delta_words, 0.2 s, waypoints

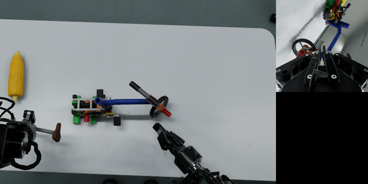R 63 945 177, -62 24 75, -52 -84 -17, 6. L -340 956 175, -12 95 30, 14 -28 95, 11. Camera 1044, 0 95 30, 100 0 0

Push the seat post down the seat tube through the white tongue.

R left 5 up 15 near 1 tipaway 6 ccw 5 tipright 5 open 6 L right 25 up 24 away 4 tipaway 3 cw 4 tipright 6 close 11
